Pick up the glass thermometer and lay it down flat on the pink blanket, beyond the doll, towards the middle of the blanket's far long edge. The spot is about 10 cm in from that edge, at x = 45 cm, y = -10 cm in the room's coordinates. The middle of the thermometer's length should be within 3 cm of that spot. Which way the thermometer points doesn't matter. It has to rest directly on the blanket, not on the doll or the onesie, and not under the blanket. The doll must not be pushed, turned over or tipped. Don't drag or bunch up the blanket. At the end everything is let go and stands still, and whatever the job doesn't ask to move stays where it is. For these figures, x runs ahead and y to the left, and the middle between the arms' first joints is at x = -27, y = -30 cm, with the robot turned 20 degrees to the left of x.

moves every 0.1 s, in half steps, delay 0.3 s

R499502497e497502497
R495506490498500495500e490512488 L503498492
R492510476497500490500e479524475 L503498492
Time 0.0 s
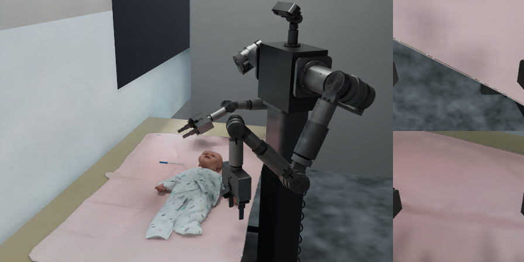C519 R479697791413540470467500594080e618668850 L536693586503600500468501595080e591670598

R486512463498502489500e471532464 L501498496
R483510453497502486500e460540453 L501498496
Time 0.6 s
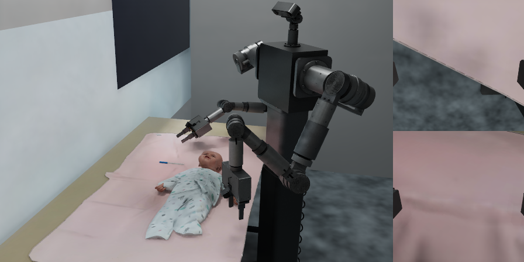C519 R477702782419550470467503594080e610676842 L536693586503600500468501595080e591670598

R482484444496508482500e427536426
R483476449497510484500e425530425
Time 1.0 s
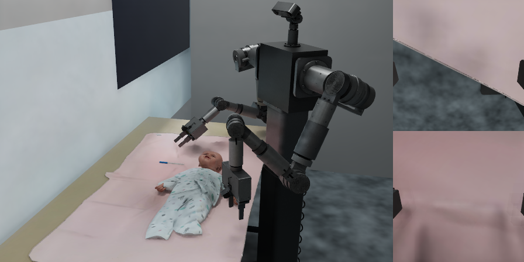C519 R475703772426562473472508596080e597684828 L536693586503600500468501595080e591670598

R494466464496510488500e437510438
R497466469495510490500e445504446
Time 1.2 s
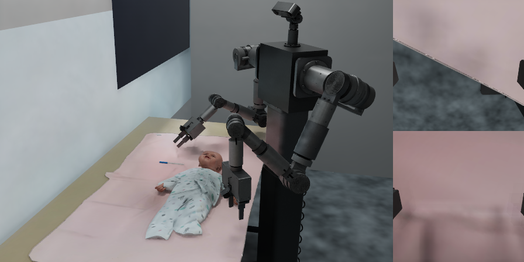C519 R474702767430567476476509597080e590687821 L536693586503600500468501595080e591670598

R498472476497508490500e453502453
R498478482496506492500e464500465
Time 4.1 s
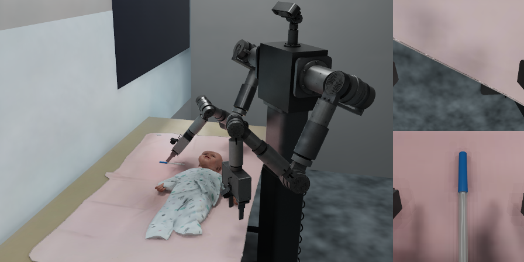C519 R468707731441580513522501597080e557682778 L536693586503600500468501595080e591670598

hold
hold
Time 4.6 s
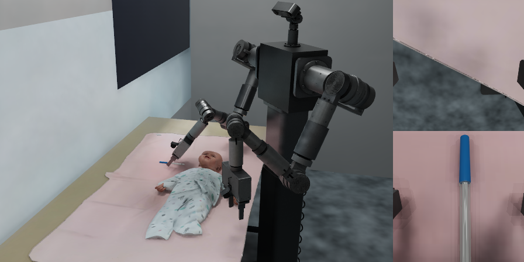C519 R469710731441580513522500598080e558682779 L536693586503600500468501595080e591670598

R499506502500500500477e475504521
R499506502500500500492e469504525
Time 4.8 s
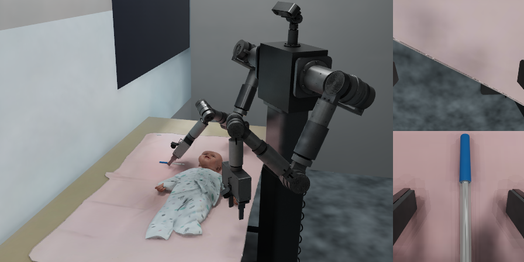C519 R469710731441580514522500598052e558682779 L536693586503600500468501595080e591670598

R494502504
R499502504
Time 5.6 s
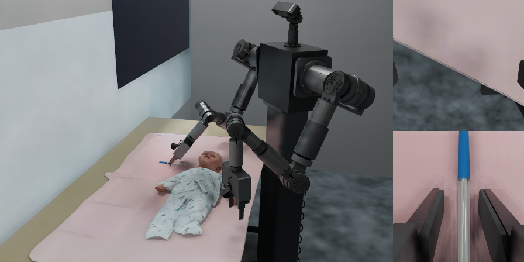C519 R469712731441579513522500598022e552683783 L536693586503600500468501595080e591670598

R500500500
R502498501
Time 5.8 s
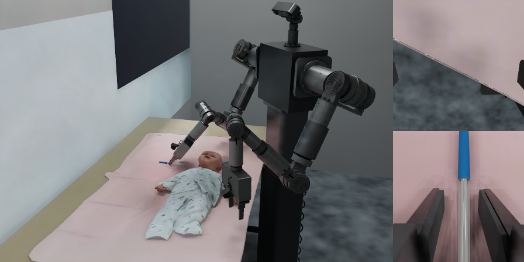C519 R469712731440579513522500598022e551683784 L536693586503600500468501595080e591670598

hold
R502500501500500500483
R502500501500500500483
hold
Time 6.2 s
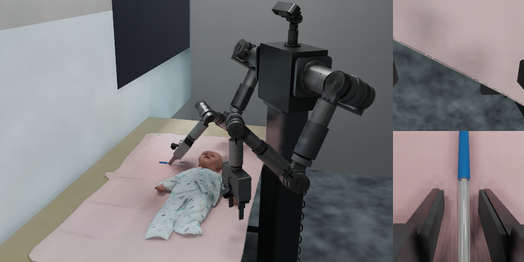C519 R469712731441579513522500598022e551683784 L536693586503600500468501595080e591670598

hold
hold
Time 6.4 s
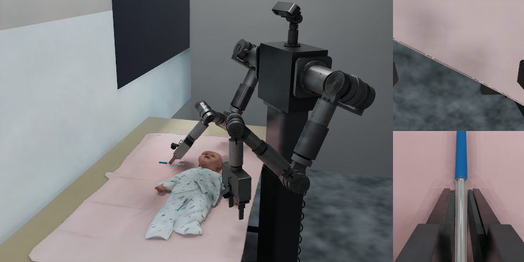C519 R469712731441579513522500598007e551683784 L536693586503600500468501595080e591670598

hold
R500486500
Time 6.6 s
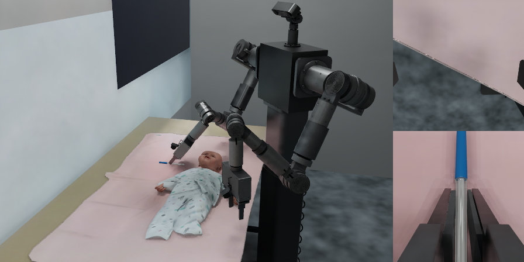C519 R469712731441579513522500598007e551683784 L536693586503600500468501595080e591670598

R500470500
R491442490
R482422479e447474470
R474414467e433464462
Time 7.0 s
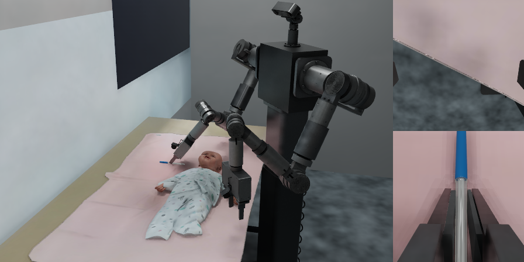C519 R469711732441580514522499598007e551683783 L536693586503600500468501595080e591670598

R465410462
R460410451
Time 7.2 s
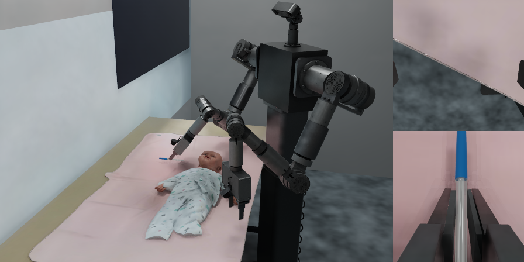C519 R469704731442580514522499597007e548681781 L536693586503600500468501595080e591670598

R459412444
R475446465e453460472
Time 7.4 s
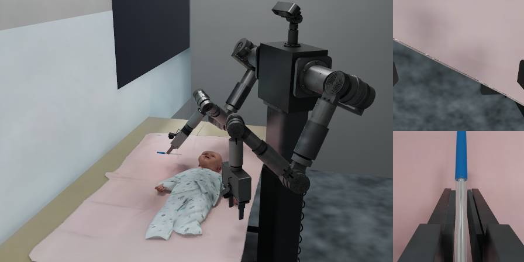C519 R466695728441580514522499597007e541677777 L536693586503600500468501595080e591670598

R492480486e475486499
R496494500
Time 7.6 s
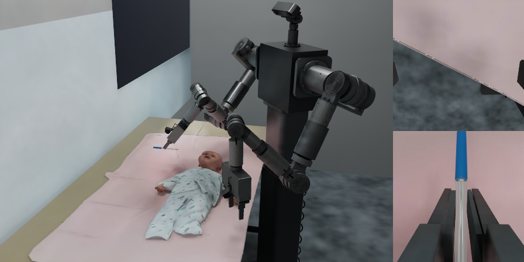C519 R462687723441580514522499597007e536672771 L536693586503600500468501595080e591670598

hold
hold
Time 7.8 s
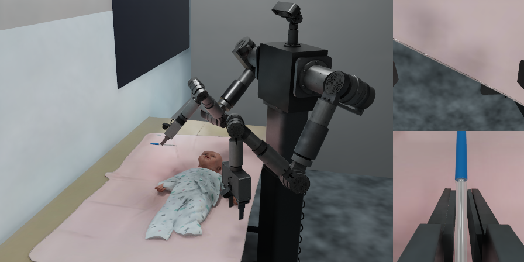C519 R461682719441580513522500598007e532668768 L536693586503600500468501595080e591670598

hold
hold
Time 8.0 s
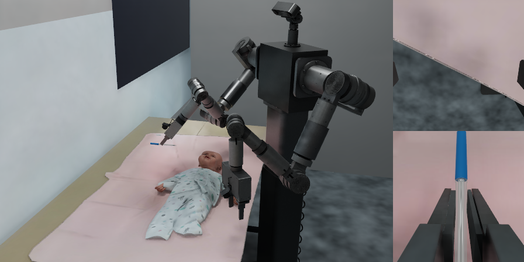C519 R460682720441580513522500598007e531668768 L536693586503600500468501595080e591670598

R493502495500496500500e497498501
R480510478503486499500e492494499
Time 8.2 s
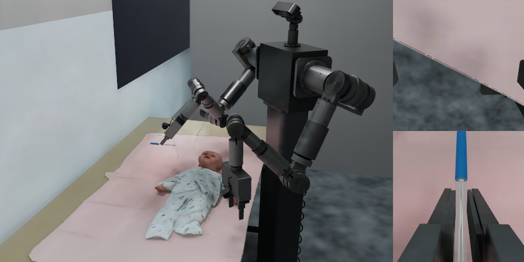C519 R460682720441580513522500598007e531668768 L536693586503600500468501595080e591670598

R464522459508476496500e485488494
R450532439508466495500e477480492
R440540425509458493500e471476491
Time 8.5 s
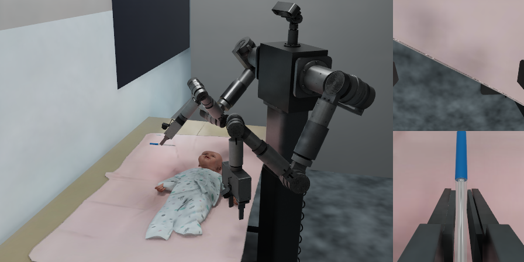C519 R459683718441580512519499598007e531668768 L536693586503600500468501595080e591670598

R437546417507452492500e467472490
R438552413505450493500e466470489
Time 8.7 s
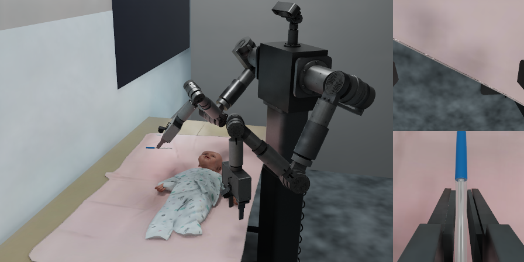C519 R455686712441580508507496600007e529666767 L536693586503600500468501595080e591670598

R441552412502452494500e466466489
R445550418498456495500e464462489
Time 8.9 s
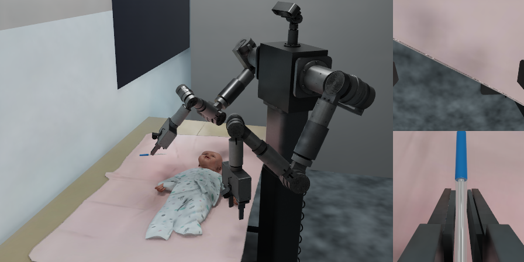C519 R448690703442582500489493599007e526664766 L536693586503600500468501595080e591670598

R449544426494460498500e465464491
R451542437492466499500e467464492
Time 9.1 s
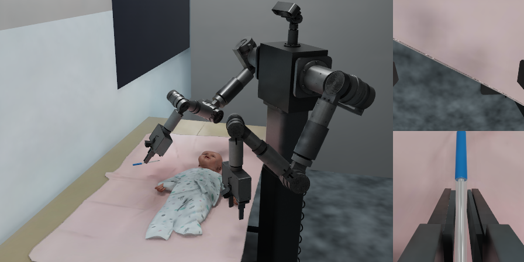C519 R442696693445583490469492595007e522660765 L536693586503600500468501595080e591670598

R453532448492472499500e471464491
R459522461493480502500e476466491
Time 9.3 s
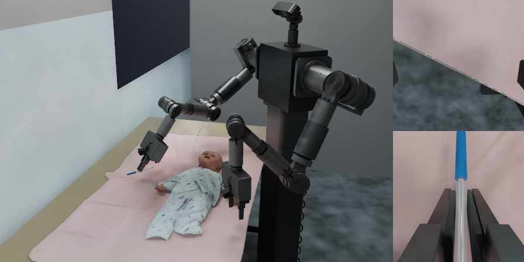C519 R436702684449584479453494588007e519657764 L536693586503600500468501595080e591670598

R465514472492486504500e481474495
R472510483493490502500e486482497
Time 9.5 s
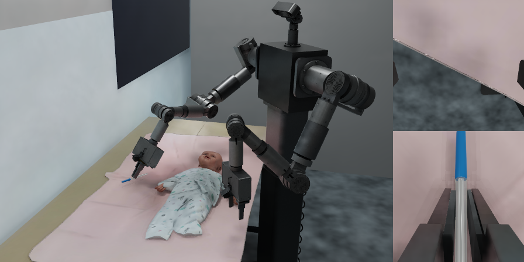C519 R431706677453583470442496581007e515653763 L536693586503600500468501595080e591670598

R483506494e491488497
R494500498e496496499
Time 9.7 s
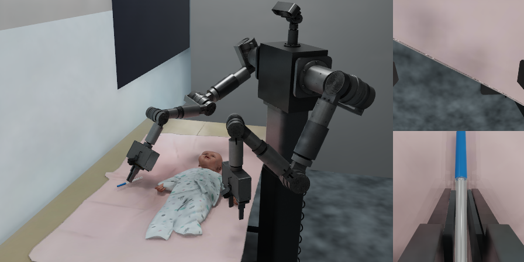C519 R427708673454581464436498577007e513650763 L536693586503600500468501595080e591670598

hold
hold
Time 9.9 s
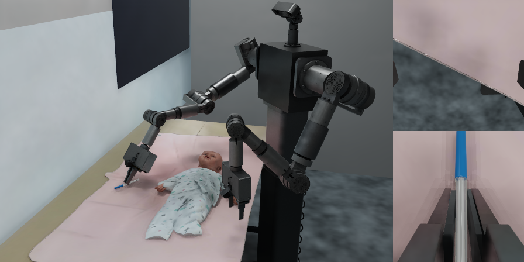C519 R425709671455580461434499575007e512648762 L536693586503600500468501595080e591670598

hold
hold
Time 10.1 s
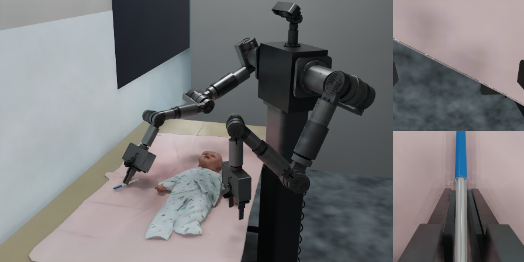C519 R424709671455580461434500575007e511647762 L536693586503600500468501595080e591670598

R500502500
R500504500
R500506500
R500506500
R500504500
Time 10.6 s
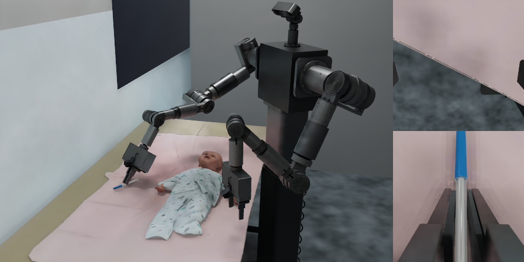C519 R424709671455580461434500575007e511647762 L536693586503600500468501595080e591670598

R500504500
R500506500
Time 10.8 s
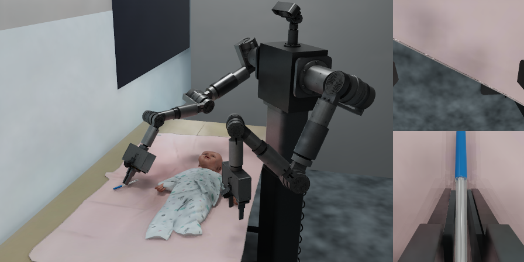C519 R424710671455580461434500575007e511647762 L536693586503600500468501595080e591670598

R500506500
R500504500
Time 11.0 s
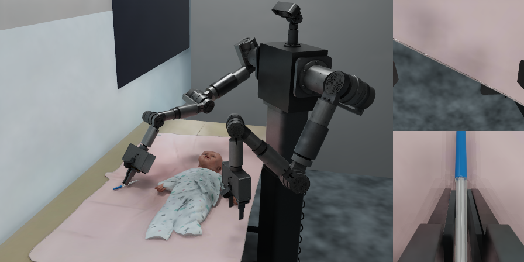C519 R424710672455580461434500575007e511647762 L536693586503600500468501595080e591670598

R500504500
R500506500
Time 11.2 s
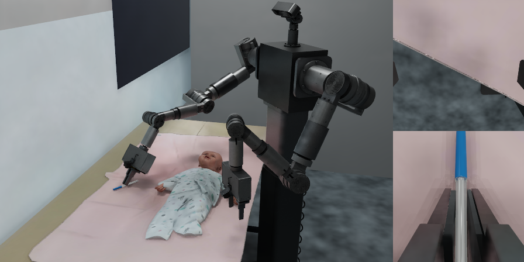C519 R423711672455580461434500575007e511647762 L536693586503600500468501595080e591670598

R500506500
R500506500
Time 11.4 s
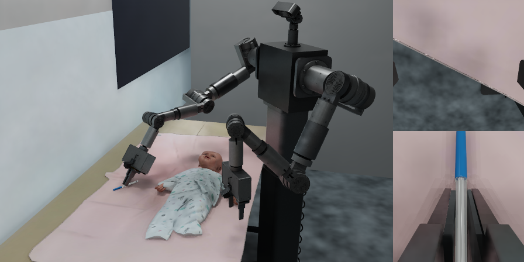C519 R423711672455580461434500575007e511647762 L536693586503600500468501595080e591670598

R502506501
R502506501
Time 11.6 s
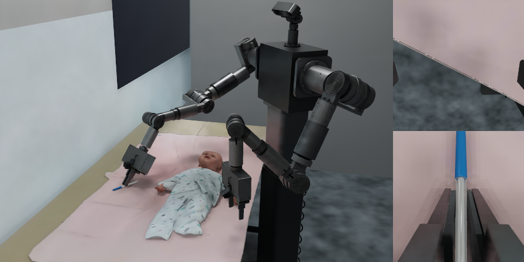C519 R423712672455580461434500575007e511647762 L536693586503600500468501595080e591670598

R500506500
R500500500
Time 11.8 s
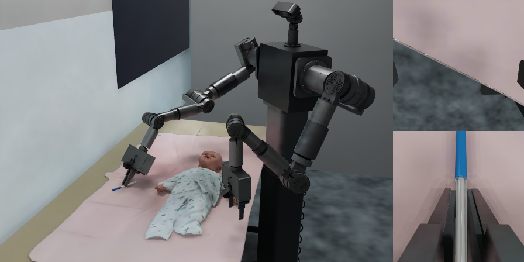C519 R423712671454580460434500575007e511647762 L536693586503600500468501595080e591670598

R500500500
hold
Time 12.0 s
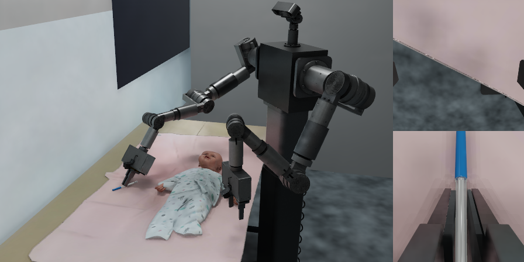C519 R423712671454579460434500575007e511647762 L536693586503600500468501595080e591670598

hold
hold
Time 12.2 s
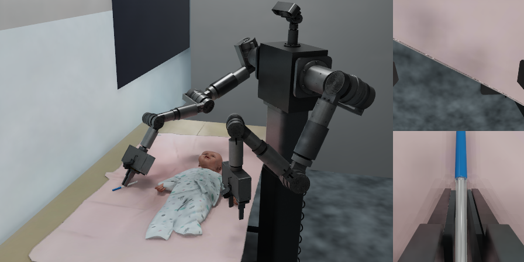C519 R423712671454580460434500575007e511647762 L536693586503600500468501595080e591670598

R502502501500500500515
R502502501500500500515
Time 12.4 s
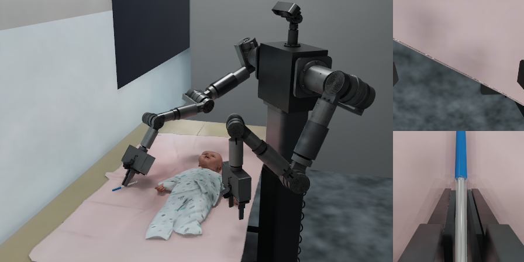C519 R423712671455580460434500575007e511646761 L536693586503600500468501595080e591670598

R500502500500500500505
hold
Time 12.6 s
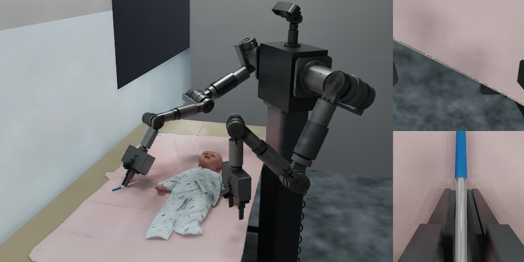C519 R423712671455580460434500575007e511646761 L536693586503600500468501595080e591670598

hold
hold
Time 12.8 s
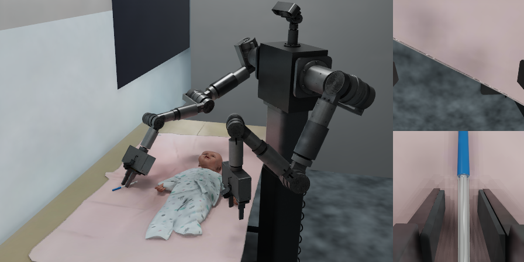C519 R423712671455580460434500575021e511647761 L536693586503600500468501595080e591670598

R500480500500500500540
R500460500500500500540
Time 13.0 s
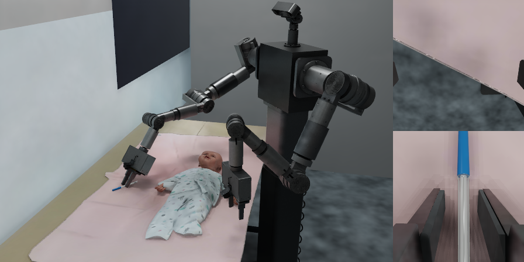C519 R423712671455580460434500575021e511647761 L536693586503600500468501595080e591670598

R511436510499500502538
R522418521499500502518
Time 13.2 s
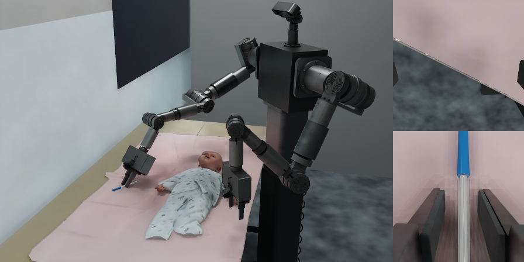C519 R423712671455580460434500575031e511647761 L536693586503600500468501595080e591670598

R528422529
R532426533
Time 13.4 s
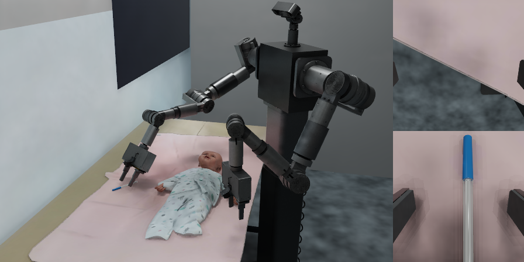C519 R425706671455580461434500575068e511647762 L536693586503600500468501595080e591670598

R528446528
R518462520
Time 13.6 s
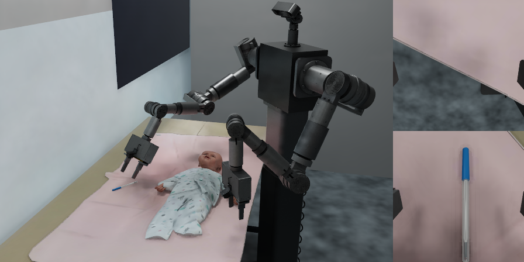C519 R428698673455580461434500575079e512651765 L536693586503600500468501595080e591670598

R509480510
R501494503
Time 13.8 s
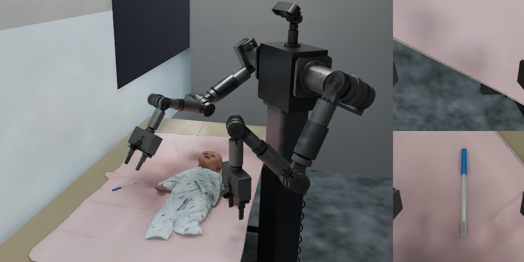C519 R431691677455580460434500575079e513653767 L536693586503600500468501595080e591670598

hold
hold
